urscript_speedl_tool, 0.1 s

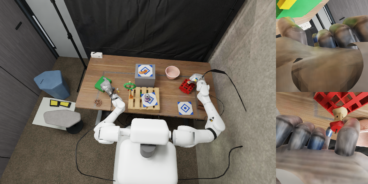R 536 1227 804, -20 97 16, -65 0 -76, 34, tips -48 -148 219, -51 -203 220, -19 -163 136, 2 -167 131, 22 -172 125. L -316 1264 795, -38 74 55, -64 -64 42, 57, tips -47 131 216, -50 209 218, -11 152 137, 10 155 132, 31 158 127. Camera 1379, 0 88 48, 100 -1 0

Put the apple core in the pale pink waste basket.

speedl(in_tool([-0.128, 0.001, 0.027, -0.03, -0.05, 0.10]), a=5) # right
rq_move(255) # right
set_thumb([0.000, 0.000, 0.000]) # right
set_index([0.000, 0.000, 0.000]) # right
set_middle([0.000, 0.000, 0.000]) # right
set_ring([0.000, 0.000, 0.000]) # right
set_little([0.000, 0.000, 0.000]) # right
speedl(in_tool([0.000, 0.000, 0.000, 0.00, 0.00, 0.00]), a=5) # left
rq_move(101) # left
set_thumb([0.000, 0.000, 0.000]) # left
set_index([0.000, 0.000, 0.000]) # left
set_middle([0.000, 0.000, 0.000]) # left
set_ring([0.000, 0.000, 0.000]) # left
set_little([0.000, 0.000, 0.000]) # left
